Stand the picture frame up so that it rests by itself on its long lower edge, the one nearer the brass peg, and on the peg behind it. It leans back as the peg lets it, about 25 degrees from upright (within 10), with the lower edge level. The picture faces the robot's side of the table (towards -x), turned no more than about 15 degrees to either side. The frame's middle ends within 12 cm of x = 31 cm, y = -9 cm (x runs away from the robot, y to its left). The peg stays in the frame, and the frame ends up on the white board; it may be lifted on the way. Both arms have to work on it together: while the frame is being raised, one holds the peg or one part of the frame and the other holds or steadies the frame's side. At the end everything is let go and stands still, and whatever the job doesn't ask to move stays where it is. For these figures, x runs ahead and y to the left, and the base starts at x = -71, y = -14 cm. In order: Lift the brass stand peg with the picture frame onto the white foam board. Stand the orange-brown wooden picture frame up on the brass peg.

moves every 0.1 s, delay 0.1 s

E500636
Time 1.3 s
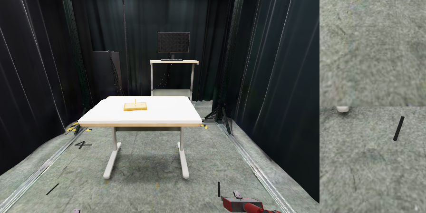C521 R602698389498566575600503500091e607662256 L395710374500567574600500500092e389665241 E500524

R504497502 L498501500 E500636
R505497502 L498501500 E500590
R503498502 E500524
R503498502 L498501501
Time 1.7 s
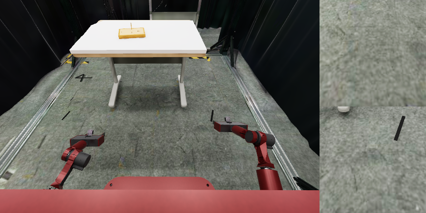C548 R601691385498566575600503500091e606655253 L394703369499567574600500501092e389658235 E500548

R503498501 L498501501
R502492501e500493500 L499493500e500493500
R501485501e500486500 L500486500e500486500
R500482500e501482500 L500483500e500482500
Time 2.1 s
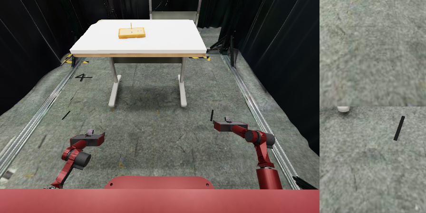C548 R601691385498567575600503500091e606655253 L394703369499567574600500501092e389658235 E500548

R500483500e500483500 L499483500e499482500
R501482500e500483500 L499483500e499483500
R501482500e500483500 L499483500e500483500
R501482501e500482500 L500483500e500482500
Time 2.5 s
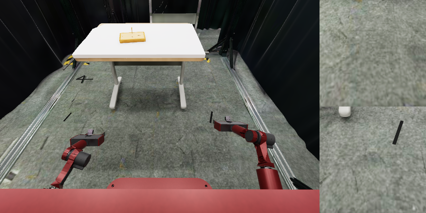C548 R601691385498566575600503500091e607655253 L394703369499567574600500501092e389658235 E500548

R501482501e500482501 L500483500e500482500
R500482500e500483500 L499483500e500483500
R500482500e501483500 L500483501e500483501
R501482501e501482500 L500483501e500482501
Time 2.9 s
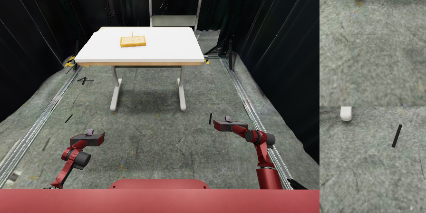C548 R601691385498566575600503500091e607655253 L394703369499567574600500501092e389658235 E500548

R501482501e500482501 L499483500e500482500
R501482500e500483500 L499482500e499483500
R501482500e500483500 L500482500e499483500
R501482500e500482500 L500483500e500482500
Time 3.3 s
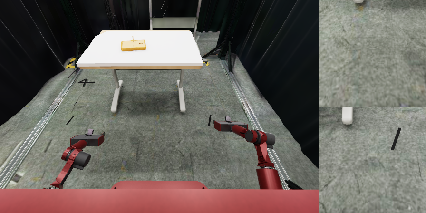C548 R601691385498566575600503500091e607655253 L394703369499567574600500501092e389658235 E500548

R500482500e500482500 L500483501e500482500
R500482501e500482501 L500483500e500483500
R501482501e500483501 L499483500e500483500
R501482500e500483500 L499483500e500483500
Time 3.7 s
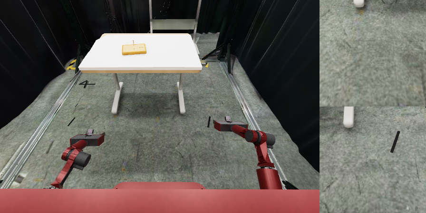C548 R601691385498566575600503500091e607655253 L394703369499567574600500501092e389658235 E500548

R500482500e501482500 L500483500e499482500
R500482501e501482500 L500483501e499482501
R502482501e500482500 L499483500e500482501
R501482500e500483500 L499482500e500483500
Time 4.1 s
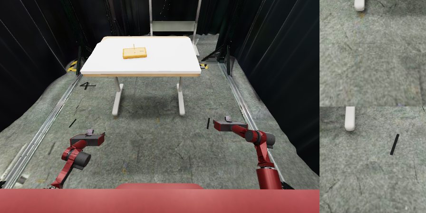C548 R601691385498566575600503500091e607655253 L394703369499567574600500501092e389658235 E500548

R501482500e500483500 L500483500e500483501
R501483500e500482500 L500483500e500482501
R500483500e500482500 L500483501e500482501
R500482501e500483501 L500483501e500483501
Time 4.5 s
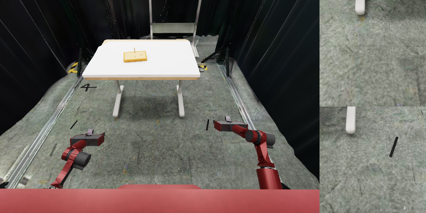C548 R601691386498566575600503500091e607655253 L394703369499567574600500501092e389658235 E500548

R501482501e500483501 L499483500e500483500
R501482500e500482500 L499483500e499482500
R501482500e500482500 L500483500e499482500
R501482500e501483500 L500482500e500483500
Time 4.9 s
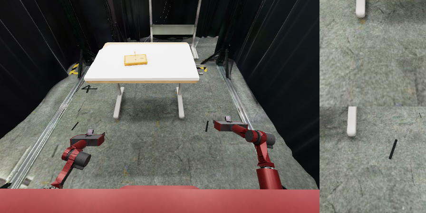C548 R601691386498566575600503500091e607655253 L394703369499567574600500501092e389658235 E500548

R500482500e501483500 L499482500e500483500
R500482501e500482501 L499483500e500482500
R501482501e500482501 L500483501e500482501
R501482501e500483500 L500483501e500483501
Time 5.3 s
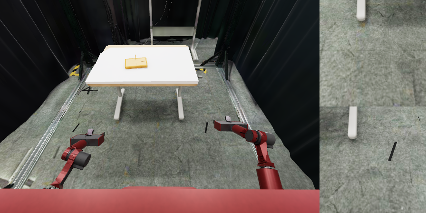C548 R601691386498566575600503500091e607655253 L394703369499567575600500501092e389658235 E500548

R501482500e500483500 L500483500e499483500
R500482500e500482500 L499483500e499482500
R500482500e500482500 L499483500e500482500
R501482500e500482500 L500482500e500483500
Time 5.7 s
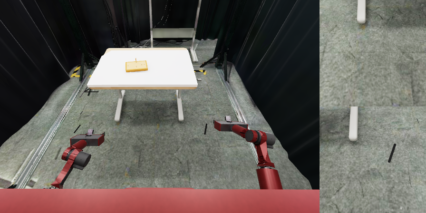C548 R601691386498566575600503500091e607655253 L394703369499567574600500501092e389658235 E500548

R501483500e500483500 L500482501e500483501
R501487501e500487500 L499487501e500487501
R501493501e501494501 L500495500e500494500
Re500497500 Le500497500
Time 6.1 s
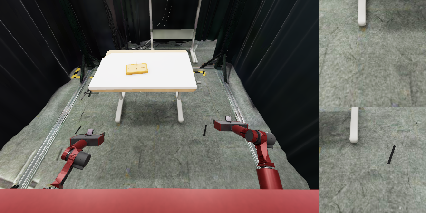C548 R601691385498566575600503500091e607655253 L394703369499567574600500501092e389658235 E500548

Re500497500 Le500497500
Re500497500 Le500497500
Re500497499 Le500497500
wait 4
R497496499502498498465 L502495502500502500460
R493493497505495497465 L505492503500503500460
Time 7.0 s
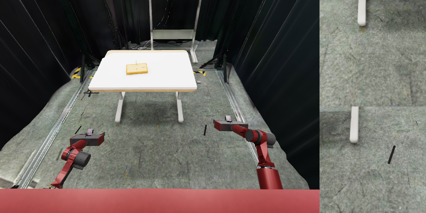C548 R601690386498566575600502501079e607655252 L394703369500567574600500500079e389658236 E500548

R488488495508492495490 L509487506501506499484
R486483494511490493500 L512482508501508499495
R481478491514486490500 L514476510502510499500
R477474489516483488500 L518472512502512499500
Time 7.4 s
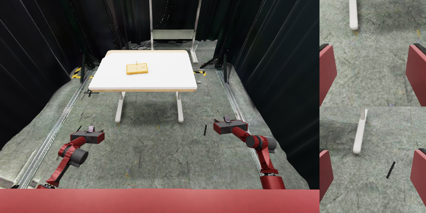C548 R597684384494557582599494511058e610656247 L398698371506566575600499492051e383657238 E500548

R477473489517483488500 L518470513502513499500
R477473489518483488500 L518469514502513499500
R477473489518483488500 L518470513502512499500
R478473489517483488500 L519470513502512499500
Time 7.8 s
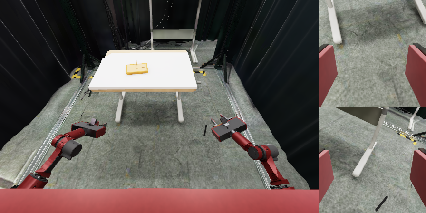C548 R585671379477534591588467534057e629652238 L407684377524563574596498471051e368652248 E500548

R477473489517483488500 L519470513502513499500
R477472490518483488500 L518470513502513499500
R477471490518483488500 L517470514502513499500
R478471490518483488500 L519469514502513499500
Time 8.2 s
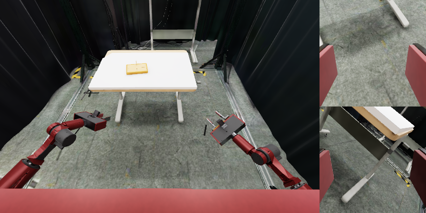C548 R575661375460517590572445542057e648644242 L415673382537561570589497455051e358646259 E500548

R478471490518483487500 L518469513502512499500
R478471490518483487500 L518469513502512499500
R477471490518482488500 L519469513502512499500
R477471490518483488500 L519469513502513498500
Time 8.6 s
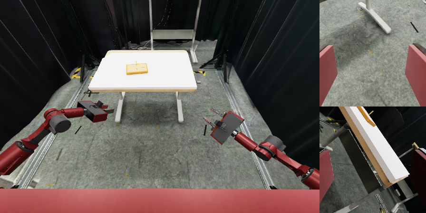C548 R564649370439503579549422540057e664630256 L424660387551558563579497438051e350636273 E500548

R476470490519483488500 L519468514502513498500
R476471490518482488500 L518468514502512499500
R476471490518482487500 L519468513502512499500
R475471489520483487500 L519468513502512498500
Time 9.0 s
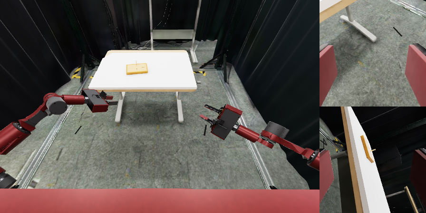C548 R552636364418497557521405525057e670615272 L433646393565555552563498422051e346623288 E500548

R479476491517486489500 L516473511502511498500
R483481492513488491500 L514477509501509499500
R488486495509491494500 L510483507501506499500
R492490497506494496500 L507488505501504499500
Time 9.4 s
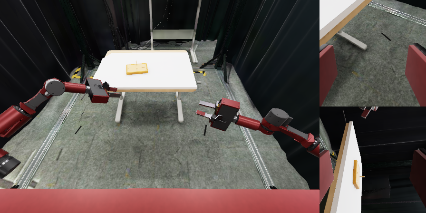C548 R544626361408499538503400505057e670610280 L439635397573553543550500414051e348615298 E500548

R496495498503497498500 L504495502
R499499499e499503498
hold
hold
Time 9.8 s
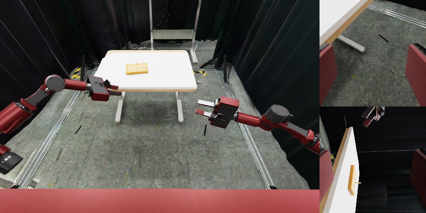C548 R543624360406500534500400501057e669609281 L441634398575552541548500412051e349613301 E500548

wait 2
B505500501
B510500501
B515500500
B518500500
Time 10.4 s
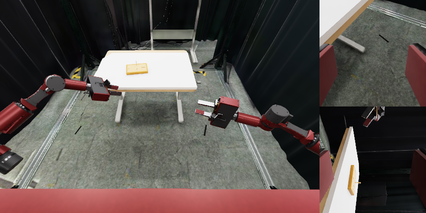C548 R543624360406500534500400501057e669609281 L441634398575552541548500412051e349613301 E500548

B519500500
B519500500
B520500500
B520500500
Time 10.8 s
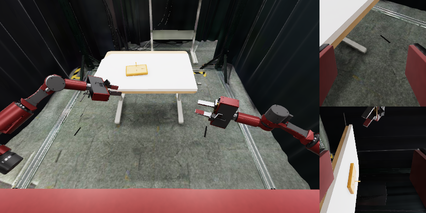C548 R543624360406500534500400501057e669609281 L441634398575552541548500412051e349613301 E500548

B520500500
B519500500
B519500500
B519500500
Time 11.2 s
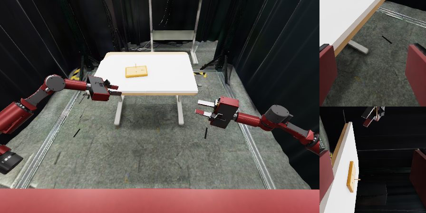C548 R543624360406500534500400501057e669609281 L441634398575552541548500412051e349613301 E500548

B519500500
B519500500
B519500500
B519500500
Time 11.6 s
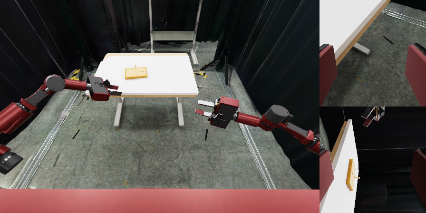C548 R543624360406500534500400501057e669609281 L441634398575552541548500412051e349613301 E500548

B520500500
B520500500
B520500500
B520500500
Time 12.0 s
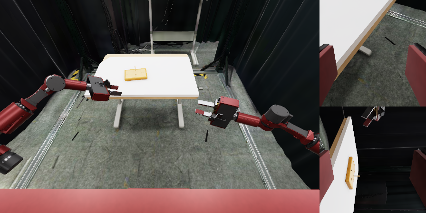C548 R543624360406500534500400501057e669609281 L441634398575552541548500412051e349613301 E500548

B519500500
B519500500
B519500500
B519500500
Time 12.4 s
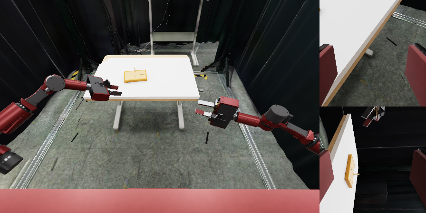C548 R543624360406500534500400501057e669609281 L441634398575552541548500412051e349613301 E500548

B519500500
B519500500
B519500500
B520500500
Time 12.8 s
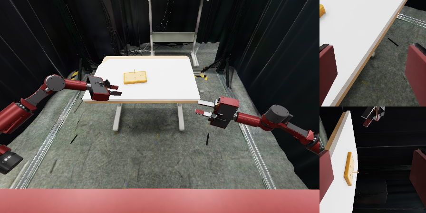C548 R543624360406500534500400501057e669609281 L441634398575552541548500412051e349613301 E500548

B520500500
B520500500
B519500500
B519500500
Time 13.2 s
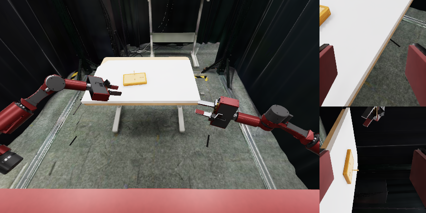C548 R543624360406500534500400501057e669609281 L441634398575552541548500412051e349613301 E500548

B519500500
B519500500
B520500500
B520500500
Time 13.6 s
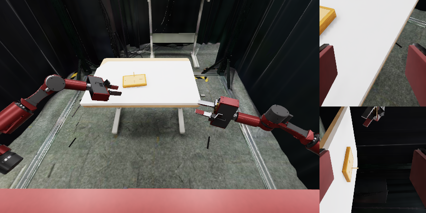C548 R543624360406500534500400501057e669609281 L441634398575552541548500412051e349613301 E500548

B520500500
B519500500
B519500501
B519500501
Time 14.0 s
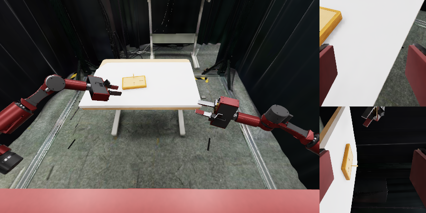C548 R543624360406500534500400501057e669609281 L441634398575552541548500412051e349613301 E500548

B519500500
B519500500
B519500500
B519500500
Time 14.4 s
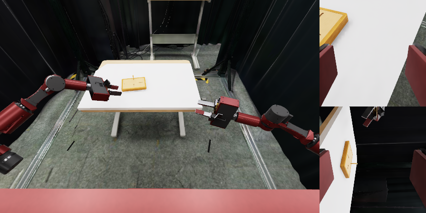C548 R543624360406500534500400501057e669609281 L441634398575552541548500412051e349613301 E500548

B520500500
B520500500
B520500500
B520500500
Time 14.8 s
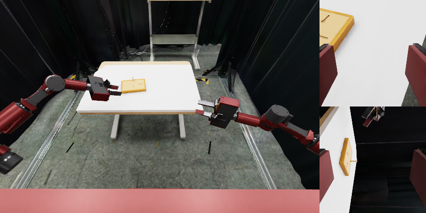C548 R543624360406500534500400501057e669609281 L441634398575552541548500412051e349613301 E500548

B519500500
B519500500
B519500500
B519500500
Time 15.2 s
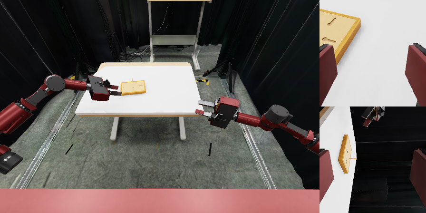C548 R543624360406500534500400501057e669609281 L441634398575552541548500412051e349613301 E500548

B519500500
B519500500
B519500500
B520500500
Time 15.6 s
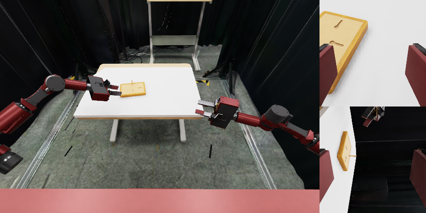C548 R543624360406500534500400501057e669609281 L441634398575552541548500412051e349613301 E500548

B520500500
B520500500
B519500500
B519500500
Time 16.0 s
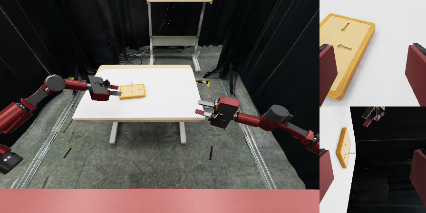C548 R543624360406500534500400501057e669609281 L441634398575552541548500412051e349613301 E500548

B519500500
B519500500
B520500500
B519500500
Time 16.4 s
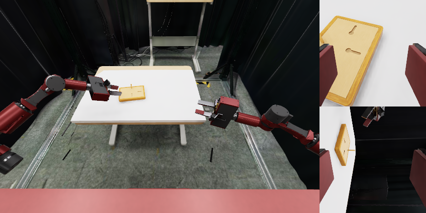C548 R543624360406500534500400501057e669609281 L441634398575552541548500412051e349613301 E500548

B520500500
B519500500
B519500500
B519500500
